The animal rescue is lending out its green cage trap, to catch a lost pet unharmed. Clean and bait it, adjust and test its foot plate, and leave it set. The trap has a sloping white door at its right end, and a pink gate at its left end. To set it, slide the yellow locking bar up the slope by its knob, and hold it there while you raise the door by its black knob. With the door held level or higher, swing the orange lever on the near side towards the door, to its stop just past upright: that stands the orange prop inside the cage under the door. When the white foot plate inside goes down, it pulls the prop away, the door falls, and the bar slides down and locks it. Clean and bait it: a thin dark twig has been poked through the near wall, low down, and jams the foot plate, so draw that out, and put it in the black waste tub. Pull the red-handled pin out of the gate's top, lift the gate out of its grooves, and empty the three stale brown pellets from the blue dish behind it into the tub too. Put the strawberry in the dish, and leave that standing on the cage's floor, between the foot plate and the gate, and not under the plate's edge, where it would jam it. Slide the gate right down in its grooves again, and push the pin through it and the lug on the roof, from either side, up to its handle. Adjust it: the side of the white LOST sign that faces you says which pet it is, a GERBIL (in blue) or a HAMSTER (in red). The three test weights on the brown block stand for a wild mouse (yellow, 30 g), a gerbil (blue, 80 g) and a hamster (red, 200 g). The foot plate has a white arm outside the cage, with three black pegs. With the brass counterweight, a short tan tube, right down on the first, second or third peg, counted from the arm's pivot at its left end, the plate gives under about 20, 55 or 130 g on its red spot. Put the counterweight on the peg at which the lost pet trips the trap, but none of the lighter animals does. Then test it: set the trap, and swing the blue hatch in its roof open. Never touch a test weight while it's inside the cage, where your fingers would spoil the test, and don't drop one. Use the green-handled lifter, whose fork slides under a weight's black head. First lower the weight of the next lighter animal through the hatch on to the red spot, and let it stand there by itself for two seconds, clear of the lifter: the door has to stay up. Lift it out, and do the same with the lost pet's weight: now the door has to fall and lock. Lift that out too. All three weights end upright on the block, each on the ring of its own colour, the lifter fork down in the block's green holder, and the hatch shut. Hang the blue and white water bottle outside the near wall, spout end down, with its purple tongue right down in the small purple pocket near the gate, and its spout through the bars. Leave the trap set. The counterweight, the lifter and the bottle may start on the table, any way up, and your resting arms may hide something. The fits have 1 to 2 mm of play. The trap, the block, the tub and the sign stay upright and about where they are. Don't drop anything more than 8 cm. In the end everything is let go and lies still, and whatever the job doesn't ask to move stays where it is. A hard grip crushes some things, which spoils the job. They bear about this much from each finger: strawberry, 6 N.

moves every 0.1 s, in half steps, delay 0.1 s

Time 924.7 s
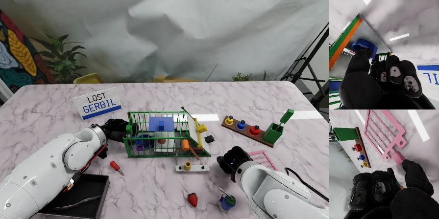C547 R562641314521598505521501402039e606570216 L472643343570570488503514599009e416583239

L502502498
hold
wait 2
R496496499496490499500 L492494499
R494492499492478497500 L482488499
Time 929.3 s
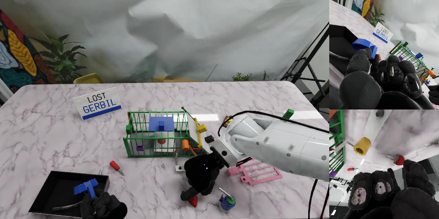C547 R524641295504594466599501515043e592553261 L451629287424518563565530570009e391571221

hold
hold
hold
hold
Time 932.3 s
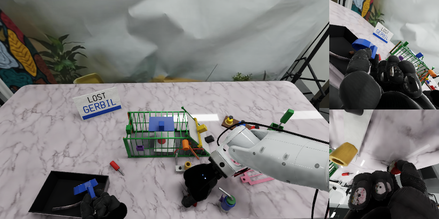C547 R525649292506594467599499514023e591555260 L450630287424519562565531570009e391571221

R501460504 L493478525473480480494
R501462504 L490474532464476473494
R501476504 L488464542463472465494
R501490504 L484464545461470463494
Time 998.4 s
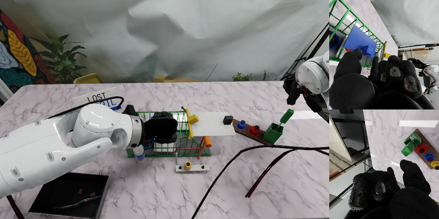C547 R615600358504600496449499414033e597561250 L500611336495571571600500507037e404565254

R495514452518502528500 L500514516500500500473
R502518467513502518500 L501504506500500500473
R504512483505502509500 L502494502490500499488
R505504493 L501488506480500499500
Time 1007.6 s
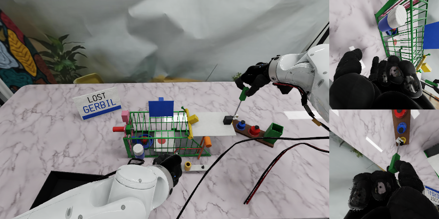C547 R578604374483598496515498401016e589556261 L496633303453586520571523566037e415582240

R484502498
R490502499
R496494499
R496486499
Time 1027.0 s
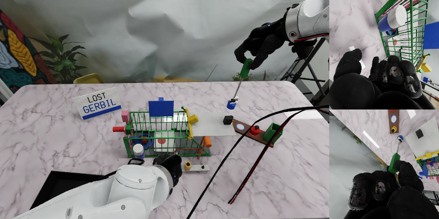C547 R563567364483598493528498404016e598546260 L496633303453586520571523566038e415582240

R404446477504484501490
R399462472502484502490
R397470468502482500490
R396484464502482500490
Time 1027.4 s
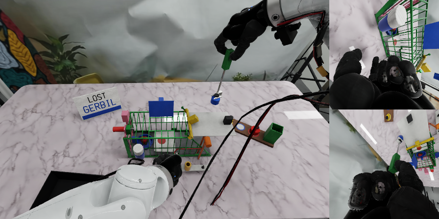C547 R544559359483598493538500407016e594546263 L496633303453586520571523566038e415582240

R396492464502484500490
R396504462500486500490
R396512460500486500490
R398522462500488500490
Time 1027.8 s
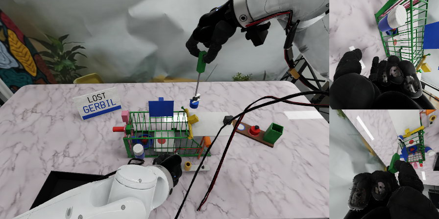C547 R524558352484598492547500412016e588547266 L496633303453586520571523566038e415582240

R398526464500490500490
R403534467500492500490
R407536472500492498490
R441548482
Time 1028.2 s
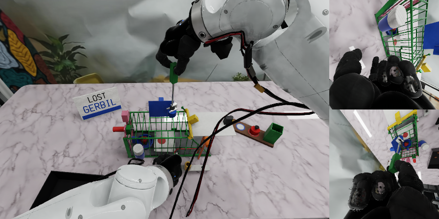C547 R505563346485599491552500414016e581551268 L496633303453586520571523566038e415582240

R470556490
R495568497
R500572498
R504574499
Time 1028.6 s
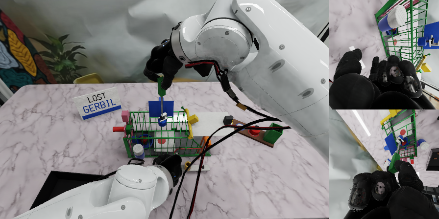C547 R499574344486599491554500416016e578556267 L496633303453586520571523566038e415582240

R504574499
R504574497
R504574497
R504564499
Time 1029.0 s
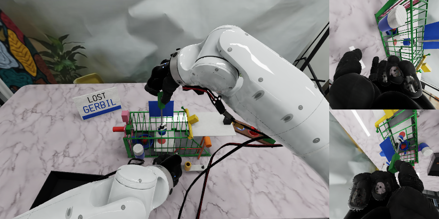C547 R498588344486599491554500416016e579561264 L496633303453586520571523566038e415582240

R504552499
R504528499
R502512500
hold
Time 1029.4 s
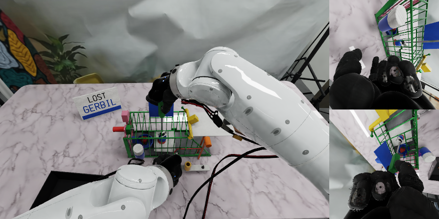C547 R499596344486599490553500416016e579563262 L496633303453586520571523566038e415582240

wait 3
R502504500498502502490
R500510498
R496514499
R494514499
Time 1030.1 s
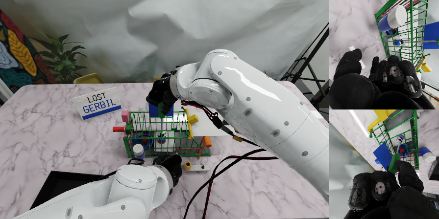C547 R499597344485598490553500415016e579564261 L496633303453586520571523566038e415582240

R490514497499500496490
R488514498
R484510498501500494490
R484506500501500492490
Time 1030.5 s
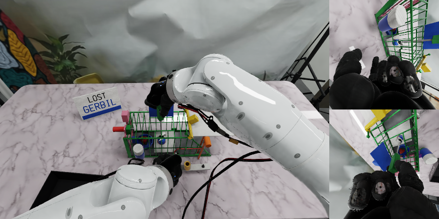C547 R497600344487599490552498415016e577564262 L496633303453586520571523566038e415582240

R480504499501498490490
R482502499501498490490
R482502499501500490490
R482504500501500492490
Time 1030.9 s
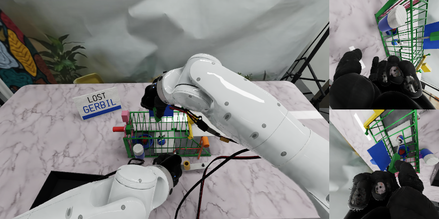C547 R494601344494599491552495415016e574564264 L496633303453586520571523566038e415582240

R482504499501500492490
R484504498499500492490
R488508500
R494510501
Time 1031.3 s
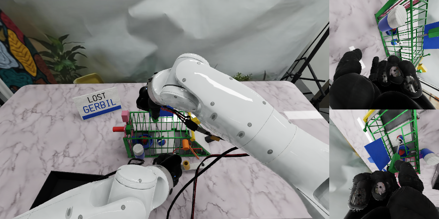C547 R491602344499600490552492415016e570563265 L496633303453586520571523566038e415582240

R500508500
R500504498
hold
hold
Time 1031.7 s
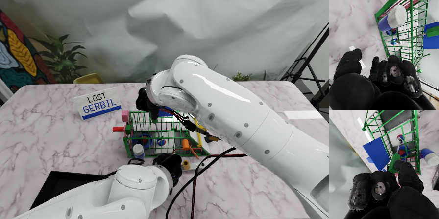C547 R491603344500600491552492415016e569563266 L496633303453586520571523566038e415582240

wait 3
R505500503500500498490
R509498509
R514496510500500498490
R514496512
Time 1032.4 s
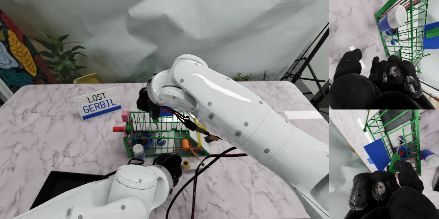C547 R492604344501600490552491415016e569563266 L496633303453586520571523566038e415582240

R520494515
R525494517
R527492519
R527494519
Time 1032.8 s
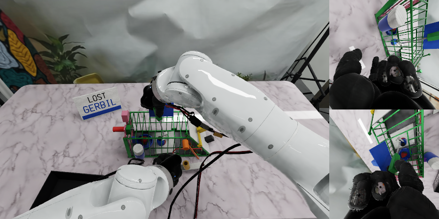C547 R495603347501600490552491415016e571562266 L496633303453586520571523566038e415582240

R518494514
R509496507
R502496502
hold
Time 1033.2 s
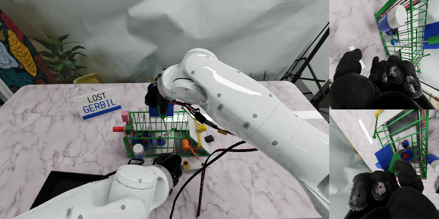C547 R498603348501600490552491415016e572561266 L496633303453586520571523566038e415582240

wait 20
R491502495502500498490
R484504490
R476506485
R475506483
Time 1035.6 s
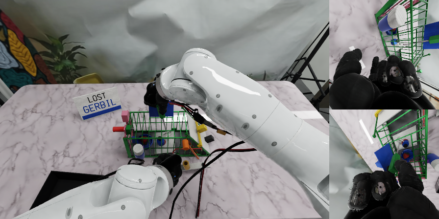C547 R497602348502600491551491415016e571562266 L496633303453586520571523566038e415582240

R475506483
R475506483
R475508483
R475508483
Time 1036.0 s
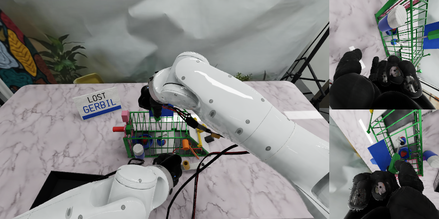C547 R493603345502600491551491415016e569563266 L496633303453586520571523566038e415582240

R484506488
R491504495
R496496499
R496488499
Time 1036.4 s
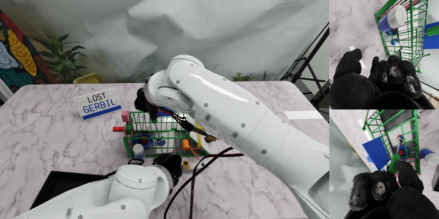C547 R490603344502600491552491415016e569563266 L496633303453586520571523566038e415582240

R502482500499500504490
R510480501499500508490
R523482505502500512490
R527484502500500512490
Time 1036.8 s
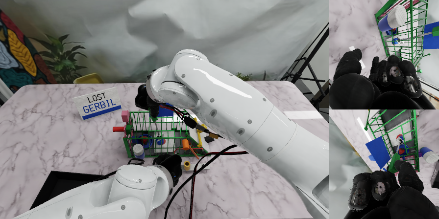C547 R491600344498600491552493415016e570563266 L496633303453586520571523566038e415582240

R529486502500500512490
R525486503500500512490
R525486503499502510490
R523482503499502510490
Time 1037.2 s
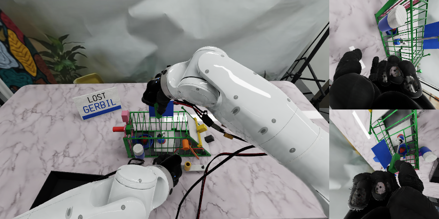C547 R496597344490599490553497415016e576563263 L496633303453586520571523566038e415582240

R514460502501500508490
R508442501
R502424502
R501418504
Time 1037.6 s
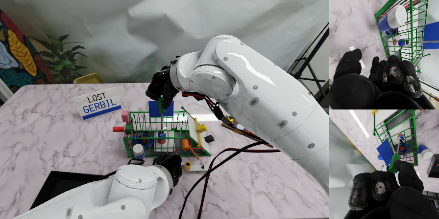C547 R499589344486598490553499415016e579562263 L496633303453586520571523566038e415582240

R499446504
R496478503
R496498499
R496500499
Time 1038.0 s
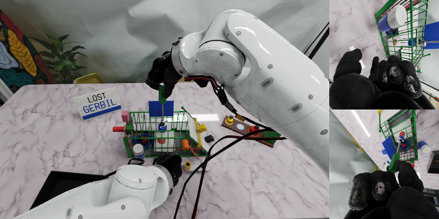C547 R499580344485598491552500415016e579559265 L496633303453586520571523566038e415582240

R496502499
R496502499
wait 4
R500468500
R500438500
R503416506
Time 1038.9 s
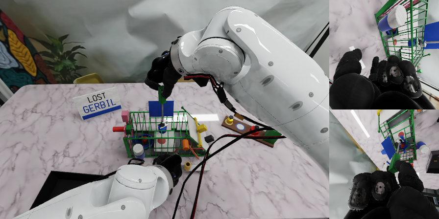C547 R499578344486598489552498415016e578558266 L496633303453586520571523566038e415582240

R507418505
R544444512502512500490
R577468518502522500490
R602494524502524500490
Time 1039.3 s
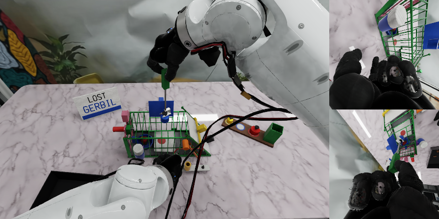C547 R504565345485598491548499413016e580553268 L496633303453586520571523566038e415582240

R608506525502522500490
R611518527502520498490
R609522527502516498490
R607530528500512500490
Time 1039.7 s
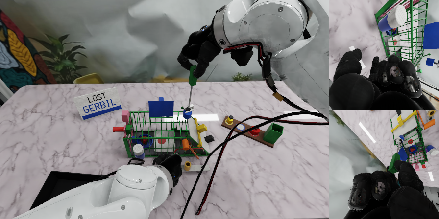C547 R523566350484599494536500407016e589553263 L496633303453586520571523566038e415582240

R607534530500512500490
R607540530500512498490
R605542528500510498490
R605544528498508500490
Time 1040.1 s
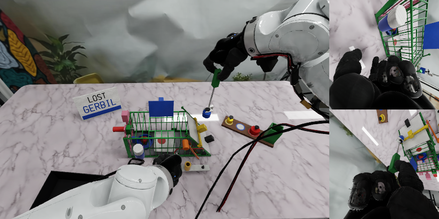C547 R543573356484599496530501405016e596553257 L496633303453586520571523566038e415582240

R605546528498508500490
R605546528500510500490
R603546526500510500490
R604546524498510500490
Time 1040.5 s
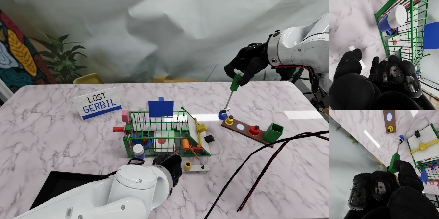C547 R562582362483599497526501403016e600553254 L496633303453586520571523566038e415582240

R604544522498510500490
R600540521498512500490
R592536520498512500490
R560536512498508500490
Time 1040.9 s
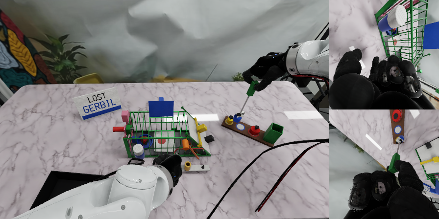C547 R581591366483598497519500402016e601552253 L496633303453586520571523566038e415582240

R529538506
R504540501
R502542498
R500526498
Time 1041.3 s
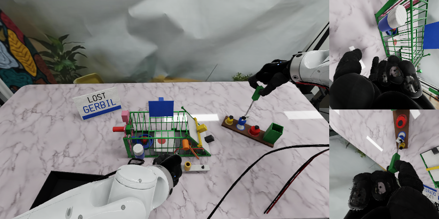C547 R586598367483598497517500401016e600553254 L496633303453586520571523566038e415582240

R500510498
hold
hold
R504504499
R508508499500502500490
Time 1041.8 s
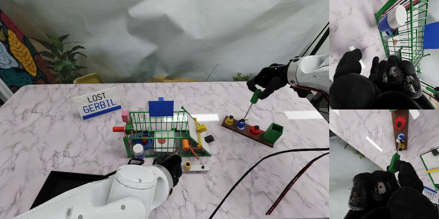C547 R586601367483598497517500401016e600553253 L496633303453586520571523566038e415582240

R508514499
R506518499
R502512500
R500506498
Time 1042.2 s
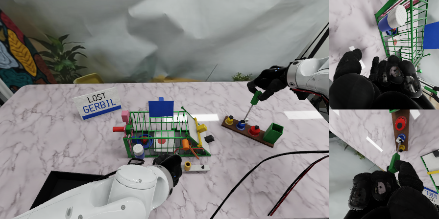C547 R587603367483598497516500401016e600554253 L496633303453586520571523566038e415582240

hold
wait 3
R502502502
R503502504498502500490
R509502505
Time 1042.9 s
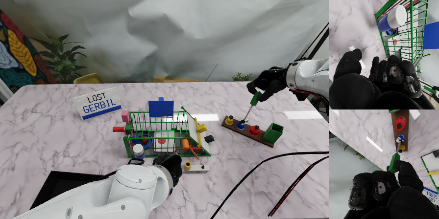C547 R588604367483598497516499401016e600554253 L496633303453586520571523566038e415582240

R513500504
R519500505
R521498505
R525498505
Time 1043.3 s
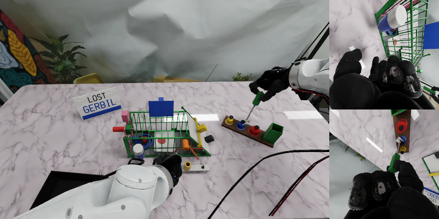C547 R590604368482598496515499401016e599553255 L496633303453586520571523566038e415582240

R529498506
R519500505
R505498503
R496500501
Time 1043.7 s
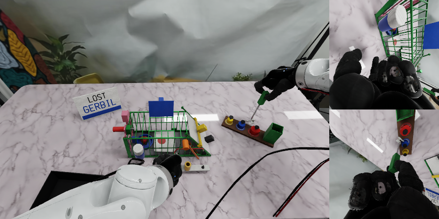C547 R595604368482598496515499401016e599552256 L496633303453586520571523566038e415582240

hold
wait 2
R502478500 L498478514497490494500
R504458499 L498458529496482486500
R514446496502508500490 L498426557497472476500
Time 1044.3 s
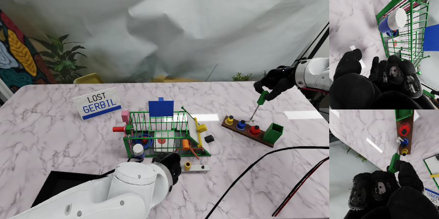C547 R594602368482598495516498401016e599551255 L495631304455587517569523569038e416582241

R523450491502516500490 L496410571494466469500
R535458475502532500490 L494398590493460465500
R545460463502544500490 L493400594493458465500
R545468457500548498490 L491410598493458465505
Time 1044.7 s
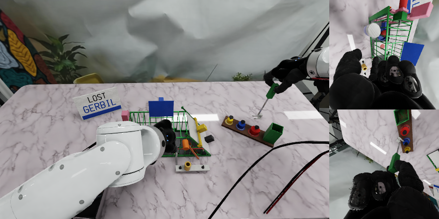C547 R599593365482598499498499400016e604551251 L494615318472596502554514583038e419581244

R541474460500548498490 L489418598493460465505
R537478459500548498490 L490432600491460465505
R538480454500548500490 L490440602491458465500
R531488461500538500490 L492458600491458465500
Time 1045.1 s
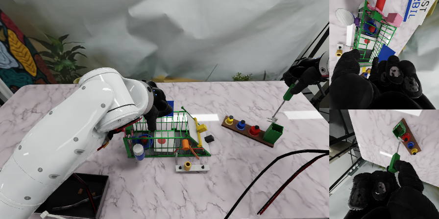C547 R608587357483598505463499407016e609552243 L492600337497600491531509594043e427579252

R528496470500528498490 L493468598491460465500
R518514481500516498490 L496490591489460465500
R509526491502506500490 L500502587489460465500
R503522495 L513536553493474477505
